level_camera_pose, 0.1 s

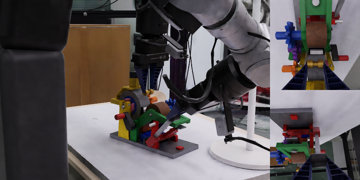R 95 268 946, -54 65 53, -70 1 -72, 26. L 38 225 1083, -1 100 0, -71 -1 -71, 30. Camera 385, 0 21 98, 100 0 0
R524567487446565553430501428026 L509556521499600500429499429030

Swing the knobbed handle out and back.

R520563490441555559430501429000 L509556521499600500429499429000
